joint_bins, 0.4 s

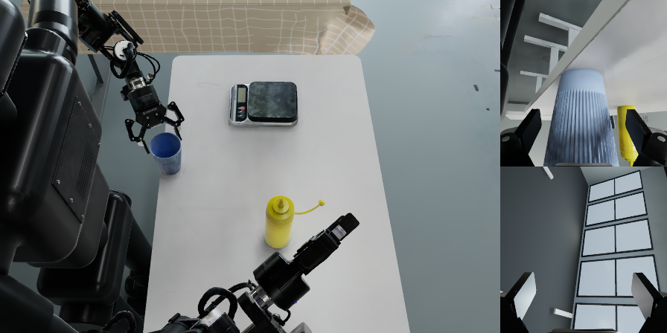R joints 34 -2 88 83 -39 23 -18, 541 -104 458, 72 61 33, 8 40 -92, 88. L joints 32 61 -58 -92 -31 -31 27, 143 277 54, 40 -69 -60, 87 50 0, 88. Camera 402 -407 1088, -2 52 -85, 100 4 0

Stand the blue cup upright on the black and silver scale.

128 128 128 128 128 128 128 255 112 119 141 134 129 125 128 255
